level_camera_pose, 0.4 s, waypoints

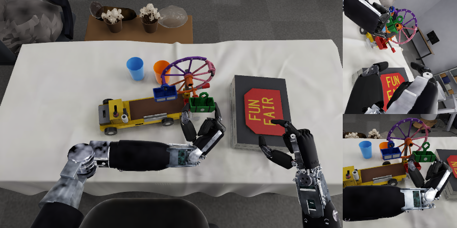R 257 571 213, -60 22 77, 37 -77 52, 46, tips 28 7 146, 17 74 142, 2 26 75, -14 30 76, -32 34 79. L 87 591 295, -5 -25 97, 99 11 8, 69, tips -16 2 143, -7 93 137, 6 33 70, 22 35 69, 39 39 69. Camera 772, 0 91 42, 100 0 0
R564643303440522577537423552046t500500500i500500500m500500500r500500500l500500500 L522648324495475597599511508069t500500500i500500500m500500500r500500500l500500500

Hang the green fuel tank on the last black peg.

R564643303440522577537423552050 L525644328493466594598516513023
